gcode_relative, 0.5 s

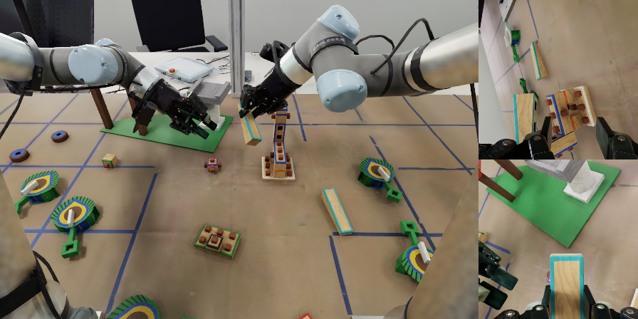R 554 -43 196, 24 55 -80, 36 -82 -45, 31. L 518 62 167, -20 -79 -58, 28 53 -80, 46. Camera -67 -31 587, 74 2 -67, 2 -100 -1

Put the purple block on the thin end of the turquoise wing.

T1 G91 G1 X0.2 Y0.4 Z0.3 A0.0 B0.0 C0.0 S0.3
T2 G91 G1 X-7.1 Y-1.1 Z-57.0 A24.0 B3.4 C3.5 S45.6
